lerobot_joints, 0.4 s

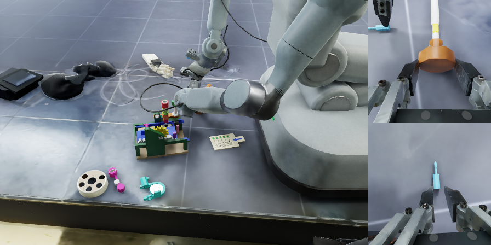R joints -9 38 -94 93 119 18 34, 338 -314 26, 38 -7 -92, -24 -97 -2, 18. L joints 32 -83 49 -54 -4 0 41, 280 -208 28, -20 -70 -69, -96 28 -1, 48. Camera 368 863 873, -1 -76 -65, -100 2 0
{"right_j1.pos": -9.4, "right_j2.pos": 37.7, "right_j3.pos": -94.3, "right_j4.pos": 92.7, "right_j5.pos": 119.5, "right_j6.pos": 18.2, "right_j7.pos": 33.6, "right_grip.pos": 18, "left_j1.pos": 32.3, "left_j2.pos": -82.6, "left_j3.pos": 48.8, "left_j4.pos": -53.5, "left_j5.pos": -3.5, "left_j6.pos": -0.1, "left_j7.pos": 41.0, "left_grip.pos": 47}

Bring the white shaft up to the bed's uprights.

{"right_j1.pos": -8.2, "right_j2.pos": 36.0, "right_j3.pos": -94.7, "right_j4.pos": 95.9, "right_j5.pos": 118.7, "right_j6.pos": 18.5, "right_j7.pos": 34.9, "right_grip.pos": 18, "left_j1.pos": 32.3, "left_j2.pos": -82.6, "left_j3.pos": 48.8, "left_j4.pos": -53.5, "left_j5.pos": -3.5, "left_j6.pos": -0.1, "left_j7.pos": 41.0, "left_grip.pos": 3}
